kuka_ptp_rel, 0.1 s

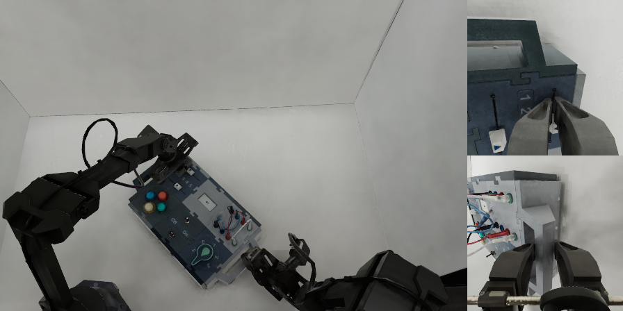R joints 57 4 77 11 -37 86, 161 -70 77, 46 55 -70, -45 -53 -72, 23. L joints -20 18 19 -10 38 -62, 408 125 100, 20 -18 -96, 73 -63 27, 0. Camera -34 -39 1013, 47 3 -88, 7 -100 1

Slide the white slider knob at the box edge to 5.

R: GRIP(10.4)
L: PTP_REL {A1 -1.38, A2 -0.41, A3 0.75, A4 0.70, A5 -0.54, A6 -1.88}
